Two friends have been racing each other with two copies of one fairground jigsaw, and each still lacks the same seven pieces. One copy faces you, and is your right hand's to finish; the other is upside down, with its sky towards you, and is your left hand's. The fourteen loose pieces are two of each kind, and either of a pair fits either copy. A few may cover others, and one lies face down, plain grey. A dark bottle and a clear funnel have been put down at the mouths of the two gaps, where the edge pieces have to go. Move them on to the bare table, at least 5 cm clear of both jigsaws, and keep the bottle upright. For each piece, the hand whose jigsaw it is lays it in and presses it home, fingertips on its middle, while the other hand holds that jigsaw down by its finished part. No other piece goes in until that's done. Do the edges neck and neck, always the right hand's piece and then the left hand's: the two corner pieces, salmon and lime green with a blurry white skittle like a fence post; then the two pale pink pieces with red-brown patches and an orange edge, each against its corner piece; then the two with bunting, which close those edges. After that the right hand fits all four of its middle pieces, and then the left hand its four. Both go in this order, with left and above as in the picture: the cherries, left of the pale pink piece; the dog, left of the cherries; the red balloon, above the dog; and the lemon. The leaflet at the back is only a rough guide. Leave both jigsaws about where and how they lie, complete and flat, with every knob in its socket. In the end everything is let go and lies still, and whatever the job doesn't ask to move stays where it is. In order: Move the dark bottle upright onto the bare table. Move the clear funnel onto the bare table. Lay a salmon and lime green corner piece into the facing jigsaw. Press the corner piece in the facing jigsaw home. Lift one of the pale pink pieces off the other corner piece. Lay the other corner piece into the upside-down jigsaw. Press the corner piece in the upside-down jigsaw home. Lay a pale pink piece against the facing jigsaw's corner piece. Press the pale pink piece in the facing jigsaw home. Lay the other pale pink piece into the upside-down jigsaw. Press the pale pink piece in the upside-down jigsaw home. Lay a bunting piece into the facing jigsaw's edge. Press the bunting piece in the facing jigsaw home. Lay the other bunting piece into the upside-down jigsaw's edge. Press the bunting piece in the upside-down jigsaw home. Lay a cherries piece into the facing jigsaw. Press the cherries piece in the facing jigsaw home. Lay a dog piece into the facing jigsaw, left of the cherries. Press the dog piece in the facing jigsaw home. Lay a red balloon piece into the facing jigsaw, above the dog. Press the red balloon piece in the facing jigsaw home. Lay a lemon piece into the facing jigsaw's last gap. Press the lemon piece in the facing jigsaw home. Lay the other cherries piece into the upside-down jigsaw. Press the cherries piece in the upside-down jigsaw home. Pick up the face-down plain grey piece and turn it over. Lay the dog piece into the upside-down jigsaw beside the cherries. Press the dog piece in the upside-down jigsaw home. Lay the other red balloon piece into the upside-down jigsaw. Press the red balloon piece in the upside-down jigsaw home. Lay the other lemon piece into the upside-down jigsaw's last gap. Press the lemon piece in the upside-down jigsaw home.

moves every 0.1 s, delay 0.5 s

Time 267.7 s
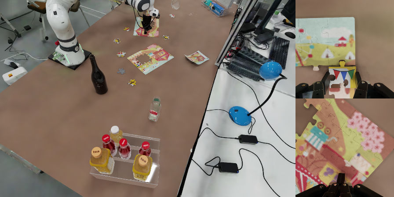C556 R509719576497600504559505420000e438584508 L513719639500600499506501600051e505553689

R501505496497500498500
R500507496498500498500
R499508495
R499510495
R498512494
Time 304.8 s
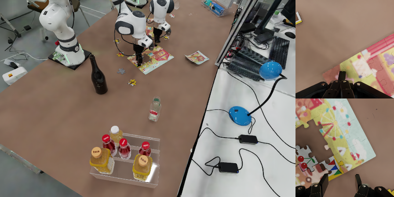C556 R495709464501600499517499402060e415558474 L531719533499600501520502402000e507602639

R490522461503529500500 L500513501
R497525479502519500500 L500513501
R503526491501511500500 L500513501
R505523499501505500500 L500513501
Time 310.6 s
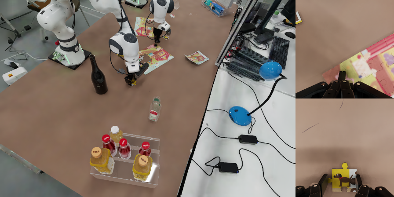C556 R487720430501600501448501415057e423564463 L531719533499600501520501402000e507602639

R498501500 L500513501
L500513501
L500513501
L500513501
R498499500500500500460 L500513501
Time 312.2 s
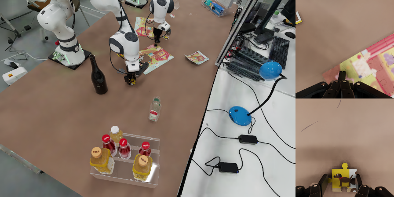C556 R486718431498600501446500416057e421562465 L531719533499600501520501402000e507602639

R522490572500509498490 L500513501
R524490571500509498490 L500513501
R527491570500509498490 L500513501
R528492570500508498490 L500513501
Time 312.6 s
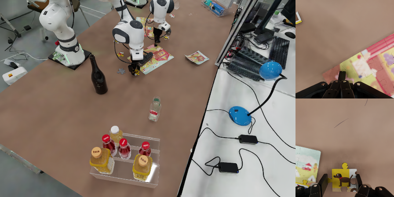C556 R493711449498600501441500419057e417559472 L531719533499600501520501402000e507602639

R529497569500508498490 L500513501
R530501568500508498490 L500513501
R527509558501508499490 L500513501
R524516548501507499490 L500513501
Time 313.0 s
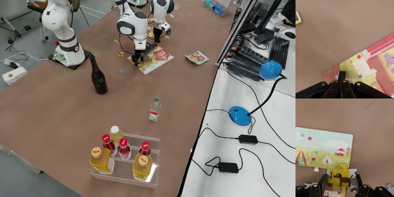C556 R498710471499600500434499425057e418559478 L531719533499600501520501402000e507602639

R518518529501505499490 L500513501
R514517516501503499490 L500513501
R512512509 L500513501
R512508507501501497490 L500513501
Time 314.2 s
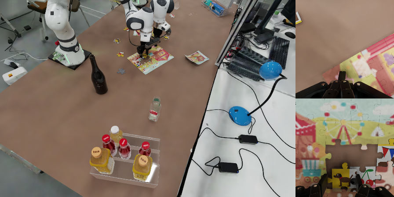C556 R506719499497600499426497433057e428567489 L531719533499600501520501402000e507602639

R510498508502500497490 L500513501
R510498508502500497490 L500513501
R509498508502500497490 L500513501
R509498507502500497490 L500513501
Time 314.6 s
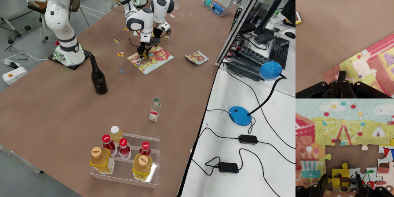C556 R507720499498600499425498433057e429567489 L531719533499600501520501402000e507602639

R508498506501500497490 L500513501
R505498504 L500513501
R503498502 L500513501
L500513501
L500513501
L500513501
L500513501
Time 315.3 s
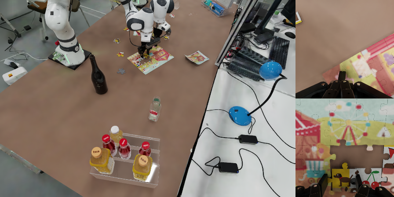C556 R508720501500600500426500433057e429568489 L531719533499600501520501402000e507602639

L500513501
R499500500 L500513501
L500513501
L500513501
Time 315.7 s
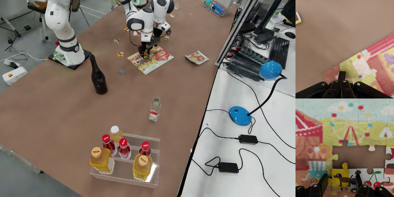C556 R509719501500600500426501433057e429568489 L531719533499600501520501402000e507602639

L500513501
L500513501
L500513501
L500513501
L500513501
L500513501
L500513501
L500513501
R499501500 L500513501
L500513501
L500513501
L500513501
L500513501
L500513501
L500513501
L500513501
L500513501
R500500500501501500514 L500513501
L500513501
L500513501
R500500500501500500496 L500513501
R500500500501500500488 L500513501
R500500500500500500488 L500513501
L500513501
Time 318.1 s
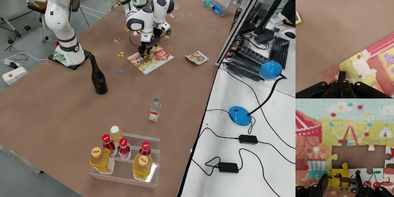C556 R509720501501600500425501433062e429568489 L531719533499600501520501402000e507602639

L500513501
L500513501
L500513501
R500496500500500500505 L500513501
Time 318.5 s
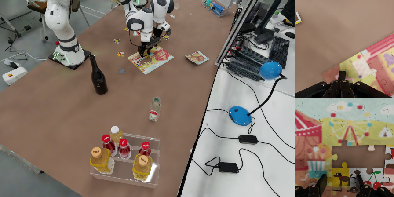C556 R509720501501600500425501433060e429568489 L531719533499600501520501402000e507602639

R500492500500500500505 L500513501
R500489499500500500460 L500513501
R499487497500500500460 L500513501
R499489497500500500460 L500513501
R497492497500500501460 L500513501
R496495497500500501460 L500513501
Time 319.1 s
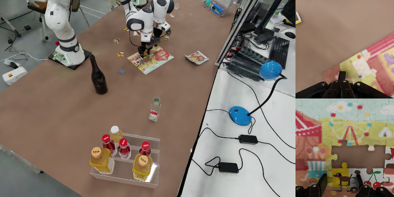C556 R509720501501600500425501433062e429568489 L531719533499600501520501402000e507602639

R495497498500500502467 L500513501
R495498499500500502477 L500513501
R496499499500500501486 L500513501
R496500499 L500513501
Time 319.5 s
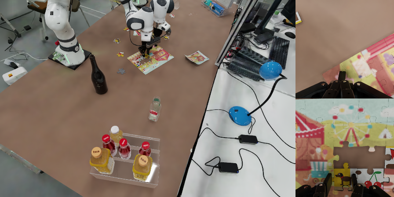C556 R510718501502600501425502434037e429567489 L531719533499600501520501402000e507602639

R497500499 L500513501
R497501499 L500513501
R498501500 L500513501
R498502500 L500513501
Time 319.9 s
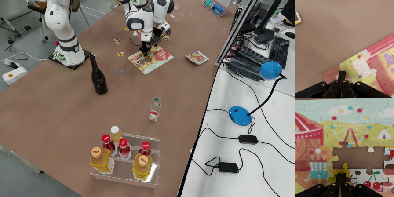C556 R510718500502600501425502434002e429567489 L531719533499600501520501402000e507602639

R499502500 L500513501
R499503500 L500513501
R499503500 L500513501
R499505500 L500513501
R498506499 L500513501
R497508499 L500513501
R496510499 L500513501
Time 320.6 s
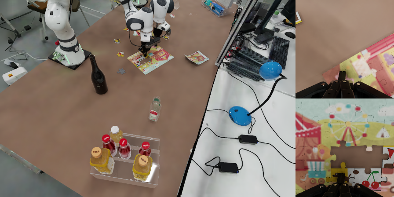C556 R509719500501600500425501434000e429567489 L531719533499600501520501402000e507602639

R496509499 L500513501
R496509499 L500513501
R496509499 L500513501
R496509499 L500513501
R496509499 L500513501
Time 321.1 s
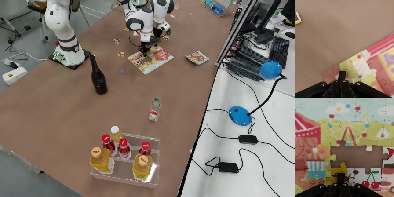C556 R509719500501600500425501434000e429567489 L531719533499600501520501402000e507602639

R496509499 L500513501
R496509499 L500513501
R496509499 L500513501
R498502500 L500513501
R500495500 L500513501
R500490500500499501540 L500513501
R500485500500498501540 L500513501
R488476501500491501540 L500513501
R475469501500483502540 L500513501
R450469501500472502540 L500513501
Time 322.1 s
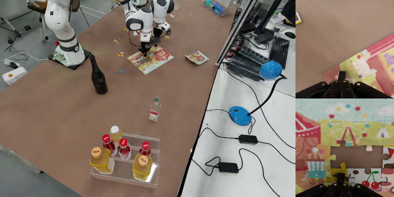C556 R509719500502600501425502434000e428567488 L531719533499600501520501402000e507602639

R431472500499465502540 L500513501
R417479499499461502536 L500513501
R411484499499459501527 L500513501
R412490498499458499518 L500513501
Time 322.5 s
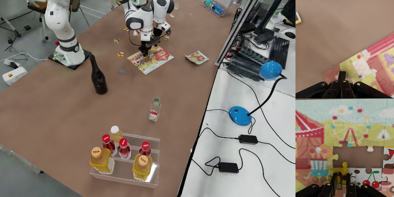C556 R509716501502600501427502431024e426566488 L531719533499600501520501402000e507602639

R414494498499458498509 L500513501
R426502497499463498500 L500513501
R439508497500467498500 L500513501
R463510497500478498500 L500513501
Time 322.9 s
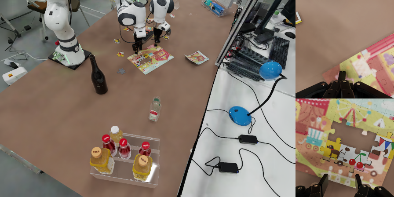C556 R492712503499600502453501412060e416559486 L531719533499600501520501402000e507602639

R482512497500487499500 L500513501
R496510498500494499500 L500513501
R502509499500496499500 L500513501
R504509500500497499500 L500513501
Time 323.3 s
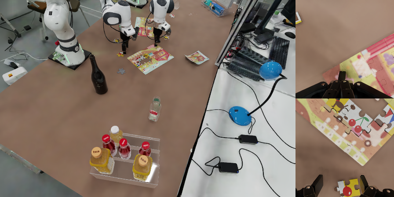C556 R467713503498600501491501400074e404553485 L531719533499600501520501402000e507602639

R504508499500497500500 L500513501
R504505499 L500513501
R505503499 L500513501
R506501499 L500513501
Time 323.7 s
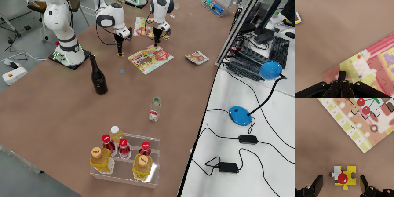C556 R459716503499600501503501400074e403553485 L531719533499600501520501402000e507602639

R507500499 L500513501
R507500499 L500513501
R506501499 L500513501
R504501499 L500513501
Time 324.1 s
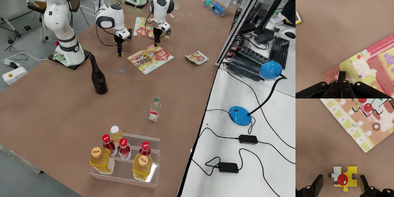C556 R459718503499600501504501400074e406554486 L531719533499600501520501402000e507602639

R503501498 L500513501
R501501499 L500513501
L500513501
L500513501
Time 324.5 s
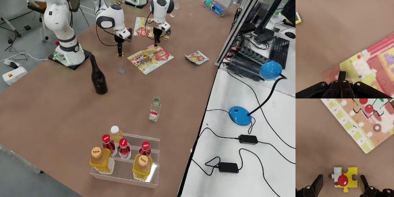C556 R460718503499600501505501400074e406554486 L531719533499600501520501402000e507602639

L500513501
L500513501
R499501500 L500513501
R499502500 L500513501
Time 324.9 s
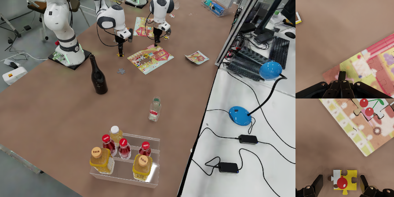C556 R461719503499600501506501400074e407554486 L531719533499600501520501402000e507602639

R499504500 L500513501
R499505500 L500513501
R499506501 L500513501
R499506501 L500513501
R499505502 L500513501
R500504502 L500513501
R500502502 L500513501
R501501502 L500513501
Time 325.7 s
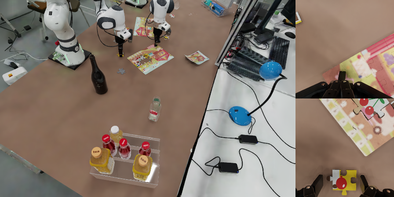C556 R460719502499600501507501400074e408555486 L531719533499600501520501402000e507602639

R501500503 L500513501
R501500503 L500513501
R500500503 L500513501
R499500502 L500513501
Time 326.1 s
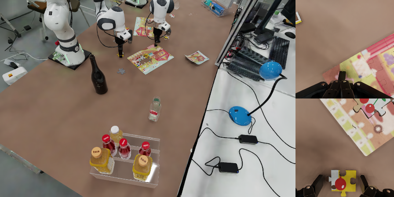C556 R460721502499600501507501400074e409555486 L531719533499600501520501402000e507602639

R499500502 L500513501
L500513501
L500513501
L500513501
L500513501
R500500500500500499495 L500513501
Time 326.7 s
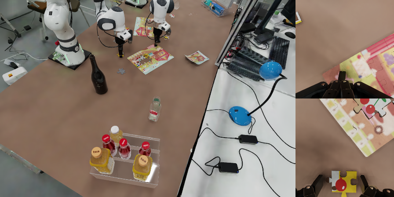C556 R460721502499600501507501400074e410555486 L531719533499600501520501402000e507602639

R500500500500500499495 L500513501
L500513501
R498500499 L500513501
R498500499500500500496 L500513501
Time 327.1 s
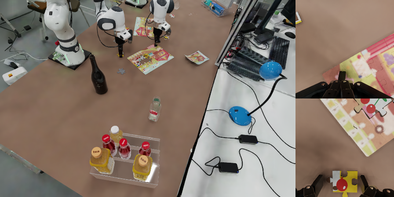C556 R460721503499600501506501400074e410555486 L531719533499600501520501402000e507602639

R498500499 L500513501
L500513501
L500513501
R499500499500500500495 L500513501
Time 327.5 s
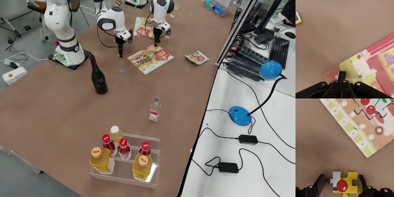C556 R461721503500600501506501400069e410556486 L531719533499600501520501402000e507602639

R499500499500500501495 L500513501
R499500499500500501488 L500513501
R500500500500500500500 L500513501
R500500500500500500504 L500513501
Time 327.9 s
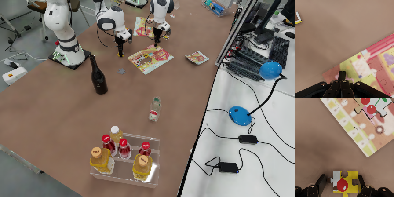C556 R460721503500600501506501400064e410555486 L531719533499600501520501402000e507602639

L500513501
L500513501
L500513501
L500513501
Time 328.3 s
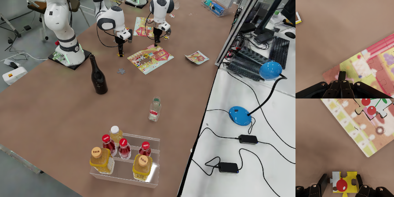C556 R460721503501600501506501400059e409555486 L531719533499600501520501402000e507602639

R500501500500499500489 L500513501
R499502500500497501489 L500513501
R499502500500497501491 L500513501
R498502499500498501493 L500513501
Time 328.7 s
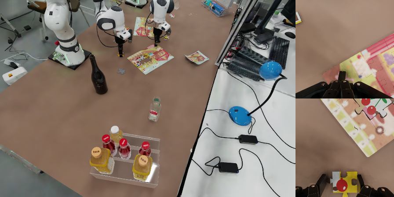C556 R460721503501600501506501400063e409555486 L531719533499600501520501402000e507602639

R498502499500498501493 L500513501
R498502499500498501493 L500513501
R498502499 L500513501
R498502499 L500513501
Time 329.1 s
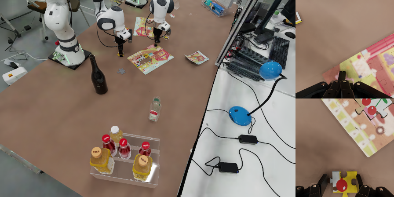C556 R460721503501600501507501400059e409555486 L531719533499600501520501402000e507602639

R498502499 L500513501
R498502499 L500513501
R498502499 L500513501
R498502499 L500513501
R498502499 L500513501
R498502499 L500513501
R498502499 L500513501
R498502499 L500513501
R498502499 L500513501
R498502499 L500513501
R498502499 L500513501
R498502499 L500513501
R498502499 L500513501
R498502499 L500513501
R498502499 L500513501
R498502499 L500513501
R498500499500498501460 L500504501
R498497499 L500495500
R498492499500497501490 L500491500
R498487499500495501490 L500486501
R502478498500485501490 L500478512
R504470497500477501490 L500472523
R516466493500466501490 L500470545
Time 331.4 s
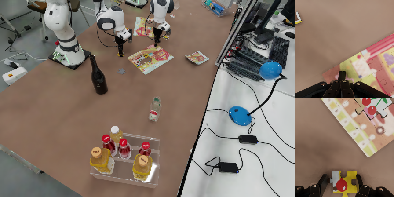C556 R460721503501600501507501400059e409555486 L531719533499600501520501402000e507602639

R527465492500459501490 L501470562
R537471490500454501490 L501474576
R543478491500452501490 L501476585
R545486491500450502490 L501479581
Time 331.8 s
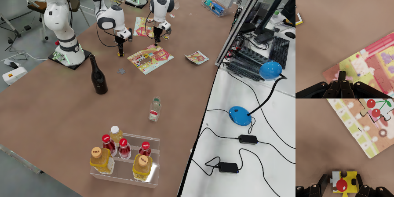C556 R461719504501600501515501401059e408555486 L531716533499600501520501402000e507599641

R546492491500450502490 L500481574
R547498491500449503490 L501484557
R548502491500449503490 L501487542
R550503491500448503490 L502490525
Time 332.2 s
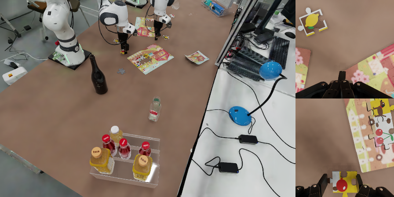C556 R468711501501600500553500415059e402552484 L531710546499600501521501402000e507586648

R550504492500448503490 L504492514
R551504493500448503490 L505494507
R551505494500448503490 L506495504
R550506495501448504490 L506495502
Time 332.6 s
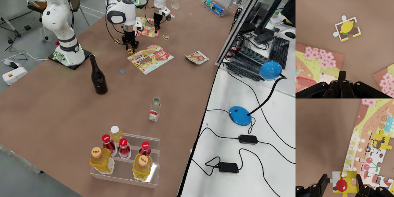C556 R481707498502600500587498451059e405554483 L530706565498600501521502402000e506573658

R550508495501449504490 L506495502
R545513497501454503490 L505495502
R539517498502459503490 L503496501
R526520501502472503490 L501498501
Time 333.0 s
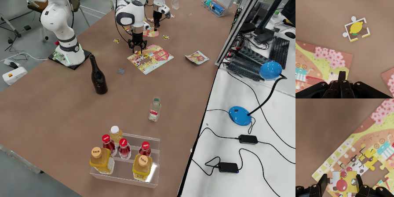C556 R495708494502600499600498501059e414557480 L530705569498600501521502402000e506569661

R516520503502483503490
R509517505502491503490
R506513506502494502490
R506508505502496501490
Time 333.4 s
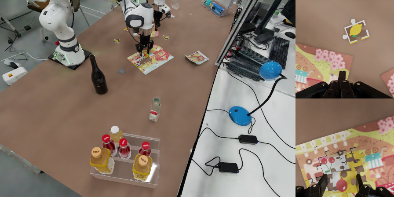C556 R508710491501600498588500548059e423562477 L531705569499600501520501402000e506569662

R506506505502497501490
R506504505502497500490
R506504505
R505503504
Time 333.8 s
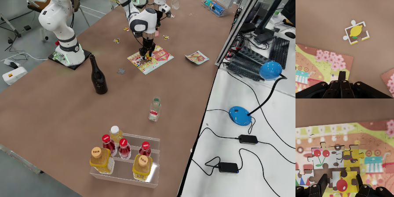C556 R512716490500600498578501562059e430567475 L531704570499600501520501402000e506568662

R505503504
R506502504
R506502504
R506501504
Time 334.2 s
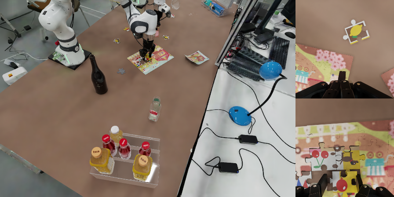C556 R512718490499600498578502563059e431569475 L531704570500600501519501402000e505568662

R506500503
R506500503
R506500503
R505500503
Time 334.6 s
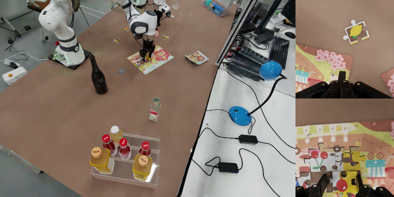C556 R512719491499600498577502563059e432569475 L531704570500600501519501402000e505568662

R503500503
R501500503
hold
hold
